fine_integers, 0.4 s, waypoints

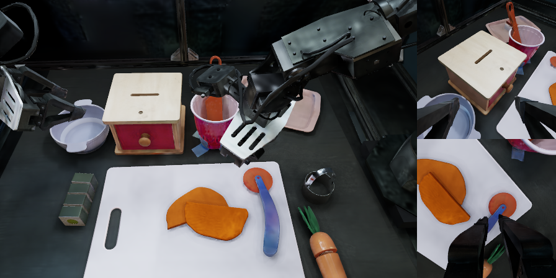R 10 -120 113, 15 11 -98, 75 -66 4, 12. L 87 183 177, 49 -66 -57, -78 -62 5, 63. Camera -315 -37 537, 65 -3 -76, -4 -100 0
956,-11987,11252,-28139,-12676,-2922,1209,8749,18265,17724,22181,-10252,11285,6340

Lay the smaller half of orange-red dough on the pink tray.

-5233,-6724,5030,-24664,-19552,-4009,6319,8745,18255,17736,22178,-10252,11284,6340
